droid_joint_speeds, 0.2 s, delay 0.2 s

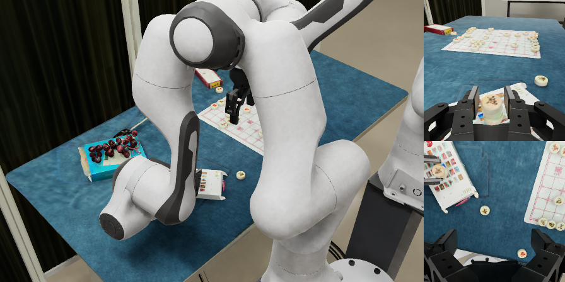R joints 18 -10 22 -141 5 132 -23, 348 52 208, 0 0 -100, 27 -96 0, 85. L joints -5 29 29 -145 -85 94 127, 393 196 58, 26 -92 -31, -96 -27 0, 30. Camera -299 793 954, 54 -53 -65, -70 -72 0

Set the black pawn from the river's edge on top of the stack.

[0.00, 0.00, 0.00, 0.00, 0.00, 0.00, 0.00, 0.00, 0.05, -0.21, 0.17, -0.05, 0.25, -0.03, -0.12, 0.46]
